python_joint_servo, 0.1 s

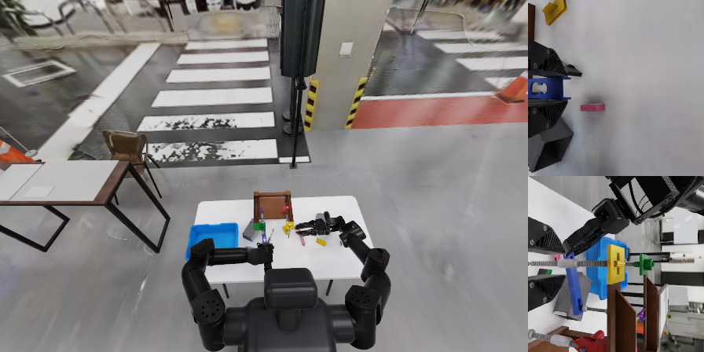R joints -50 -40 72 -51 -54 -27 71, 492 -128 203, 1 96 -27, 100 -1 0, 24. L joints -68 33 -106 -104 -61 7 -69, 456 67 84, 51 5 -86, -8 100 0, 26. Camera -84 47 1376, 65 1 -76, -2 -100 -3
right.servo_j([-0.878, -0.697, 1.264, -0.890, -0.948, -0.463, 1.248])
right.gripper.move(0.024)
left.servo_j([-1.179, 0.576, -1.850, -1.808, -1.071, 0.118, -1.198])
left.gripper.move(0.026)

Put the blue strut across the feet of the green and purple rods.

right.gripper.move(0.025)
left.servo_j([-1.188, 0.584, -1.844, -1.823, -1.062, 0.112, -1.205])
left.gripper.move(0.000)
